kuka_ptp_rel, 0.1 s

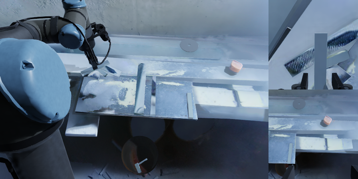R joints -73 -55 -111 -78 82 16, 379 -360 421, 47 -1 -88, -1 -100 1, 88. L joints -84 -118 -92 -63 90 63, 636 233 79, -5 -4 -100, -84 -54 7, 42. Camera 73 -2 762, 53 4 -85, 5 -100 -2

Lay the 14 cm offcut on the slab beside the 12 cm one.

L: PTP_REL {A1 0.00, A2 -0.07, A3 -0.21, A4 0.28, A5 0.00, A6 0.00}
L: GRIP(42.0)
